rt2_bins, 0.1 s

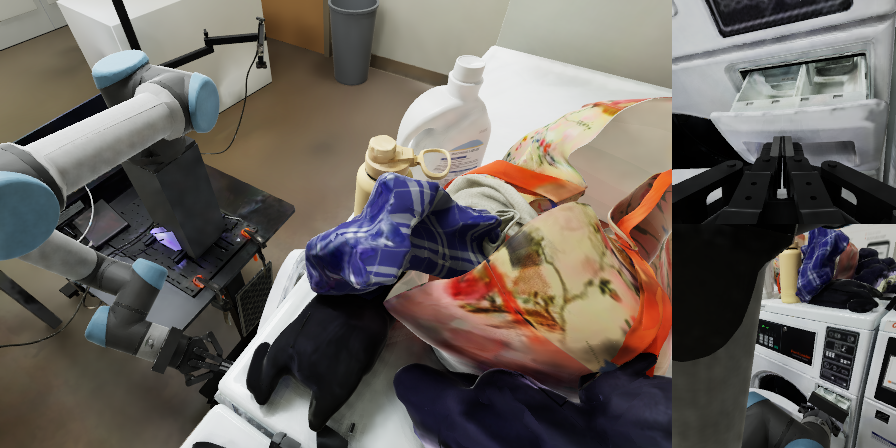R 405 -284 59, 80 33 -50, 19 -93 -30, 1. Camera 788 -429 954, -33 56 -76, 86 51 0

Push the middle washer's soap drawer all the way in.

0 129 128 128 128 128 128 254
